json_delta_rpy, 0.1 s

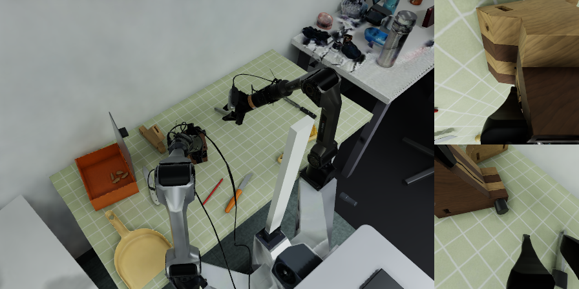R 396 -200 94, 59 44 -68, 71 -68 18, 40. L 345 -31 94, 32 -59 -74, 76 -31 57, 64. Camera -321 443 1147, 47 -39 -79, -64 -77 0

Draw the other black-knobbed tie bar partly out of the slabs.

{"right": {"position": {"x": 1.7, "y": 10.5, "z": -6.4}, "rotation": {"roll": -0.8, "pitch": -1.2, "yaw": 3.0}, "grip": 0.41}, "left": {"grip": 0.52}}
